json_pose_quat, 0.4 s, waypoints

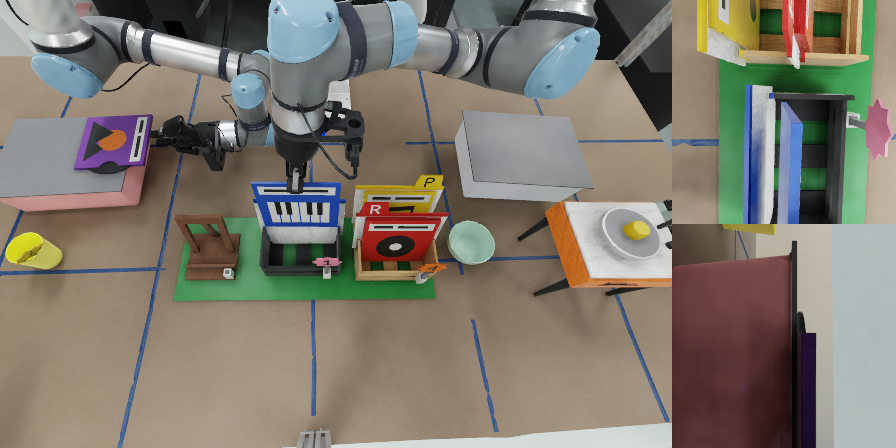R 262 -414 112, 6 -100 0, 0 0 100, 31. L 532 -28 282, 7 -10 -99, 100 -4 8, 6. Camera 853 14 801, -42 6 -91, 5 100 4
{"right": {"position": [0.262, -0.414, 0.112], "rotation": [0.708, 0.706, 0.020, 0.020], "gripper": 0.031}, "left": {"position": [0.532, -0.028, 0.282], "rotation": [0.063, 0.721, 0.690, -0.009], "gripper": 0.006}}

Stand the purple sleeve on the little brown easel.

{"right": {"position": [0.264, -0.452, 0.111]}, "left": {"position": [0.533, -0.028, 0.259], "rotation": [0.068, 0.718, 0.693, -0.008], "gripper": 0.000}}
